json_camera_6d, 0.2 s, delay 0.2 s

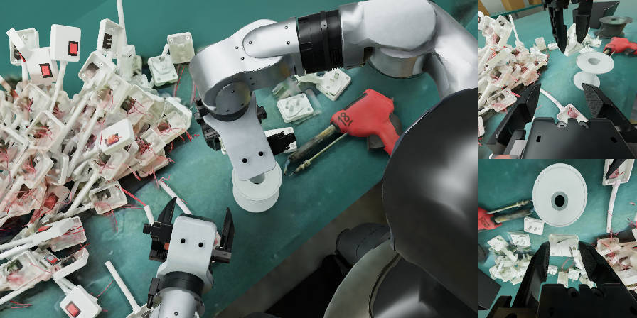R -5 -29 738, 6 35 93, -92 39 -9, 43. L -48 64 718, 13 -72 68, 98 21 3, 65. Camera 770, -1 -33 -94
{"right": {"position": [-0.005, -0.029, 0.738], "rotation": [0.397, 0.851, -0.343, -0.916, 0.391, -0.092], "gripper": 0.043}, "left": {"position": [-0.048, 0.064, 0.718], "rotation": [0.166, -0.657, -0.735, 0.977, 0.209, 0.034], "gripper": 0.065}}

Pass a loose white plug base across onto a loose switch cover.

{"right": {"position": [-0.015, -0.023, 0.719], "rotation": [0.674, 0.708, -0.209, -0.737, 0.665, -0.125], "gripper": 0.036}, "left": {"position": [-0.057, 0.038, 0.709], "rotation": [0.327, -0.472, -0.818, 0.870, 0.488, 0.067], "gripper": 0.066}}
